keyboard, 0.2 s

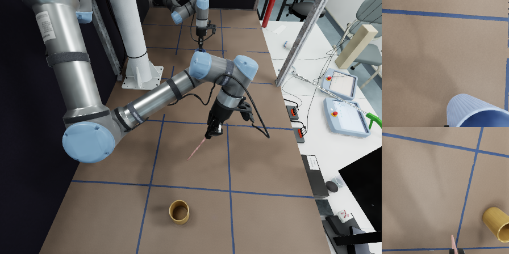R 72 618 388, -31 92 -24, 9 -22 -97, 8. L 71 771 1219, 0 99 -11, -6 -11 -99, 6. Camera 913, 0 82 57, 100 0 0

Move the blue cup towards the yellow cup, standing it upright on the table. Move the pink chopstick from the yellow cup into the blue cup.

R> d9 r2 w52 i1 x7 L> d12 f5 s44 x6
